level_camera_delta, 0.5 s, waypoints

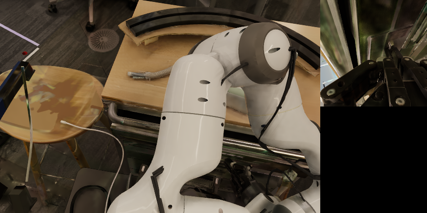R 207 893 346, -39 33 86, -5 92 -38, 7. Camera 794, 0 85 52, 100 0 0

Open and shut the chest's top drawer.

R496498480491496499493
